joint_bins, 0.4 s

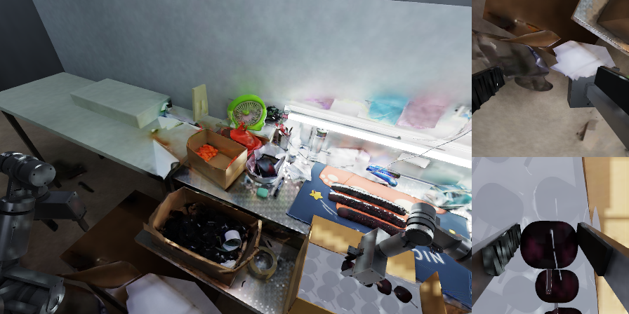R joints 118 -26 -126 -109 64 82 -6, 410 -434 25, 15 23 -96, 83 -56 0, 57. L joints 56 73 -86 -107 -15 140 -21, 483 526 146, 3 -2 -100, -2 -100 1, 96. Torso joints 374. Base. Camera 57 0 832, 76 -3 -65, -1 -100 3

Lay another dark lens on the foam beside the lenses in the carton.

121 124 132 131 120 127 125 139 128 128 128 128 128 128 128 255 128 128 128 128
